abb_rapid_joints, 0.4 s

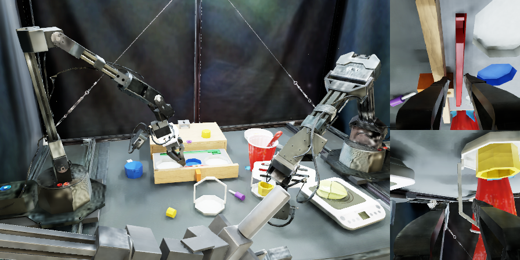R joints 27 36 -7 -23 104 -28, -83 -129 68, 66 -40 -64, 51 86 -1, 23. L joints 18 -4 42 -13 36 -149, 75 131 66, -5 -32 -95, 100 -7 -3, 14. Camera -745 287 525, 90 -21 -39, -23 -97 1
T_ROB_R: MoveAbsJ [27.4,36.2,-7.0,-23.3,104.4,-27.6], vmax, fine, tool0;
T_ROB_R: g_MoveTo 23.4;
T_ROB_L: MoveAbsJ [18.4,-4.1,42.2,-13.2,35.5,-149.4], vmax, fine, tool0;
T_ROB_L: g_MoveTo 13.6;

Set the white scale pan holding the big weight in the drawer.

T_ROB_R: MoveAbsJ [27.4,36.0,-6.9,-23.3,104.2,-27.6], vmax, fine, tool0;
T_ROB_R: g_MoveTo 22.6;
T_ROB_L: MoveAbsJ [18.8,-4.9,40.8,-12.7,36.4,-149.8], vmax, fine, tool0;
T_ROB_L: g_MoveTo 14.7;
